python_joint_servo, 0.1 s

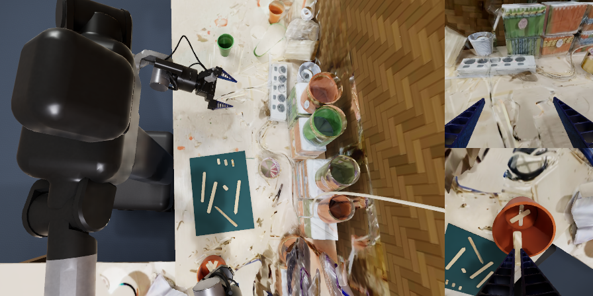R joints -29 -93 37 -104 -92 71 -19, 287 -419 145, 0 0 -100, -77 -63 0, 10. L joints 33 15 -11 -116 15 2 94, 334 228 84, 95 -12 -30, -12 -99 3, 103. Camera 309 -190 1102, -1 19 -98, 100 4 0
right.servo_j([-0.514, -1.630, 0.647, -1.813, -1.612, 1.233, -0.326])
right.gripper.move(0.010)
left.servo_j([0.568, 0.267, -0.191, -2.027, 0.256, 0.038, 1.645])
left.gripper.move(0.103)

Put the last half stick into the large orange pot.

right.servo_j([-0.494, -1.645, 0.643, -1.762, -1.640, 1.220, -0.376])
right.gripper.move(0.000)
